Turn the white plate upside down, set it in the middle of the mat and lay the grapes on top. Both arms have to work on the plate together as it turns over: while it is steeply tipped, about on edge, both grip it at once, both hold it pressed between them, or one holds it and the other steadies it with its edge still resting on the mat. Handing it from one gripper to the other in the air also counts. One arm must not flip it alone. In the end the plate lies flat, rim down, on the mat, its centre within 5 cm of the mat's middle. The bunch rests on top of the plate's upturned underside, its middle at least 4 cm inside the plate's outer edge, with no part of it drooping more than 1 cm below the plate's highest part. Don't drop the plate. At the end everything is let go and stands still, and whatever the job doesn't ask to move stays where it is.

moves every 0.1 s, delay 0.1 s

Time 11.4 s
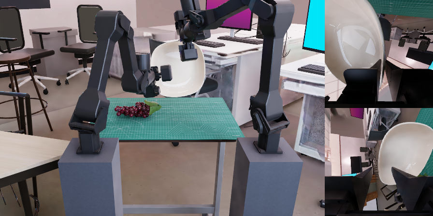C522 R515550546481539590513592463045 L487582554519505598403514518004

R496500502500502503500 L496493503505499502497
R497500502 L497494502504499501497
L499494501
L500496501
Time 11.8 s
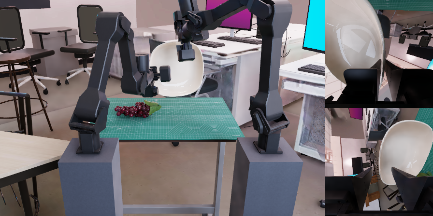C522 R513550547481539590510592463045 L485581555518502598402511517004

L500495501
L499496501
L499496501
L500497500
L501497500
hold
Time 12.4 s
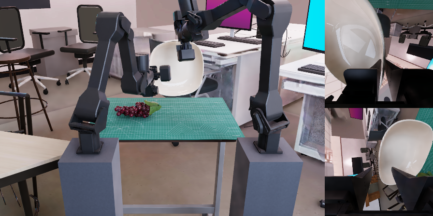C522 R513550547481538590510592463045 L485580555518501598402511518004

hold
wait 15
R499500505500501501500
R500501511
R499501513500502500500
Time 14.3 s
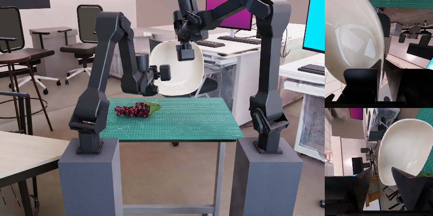C522 R513550549482538591509592463045 L485580555518501598402511517004

R499502513500503499500
R498501511
R499502510500502500500
R499501507
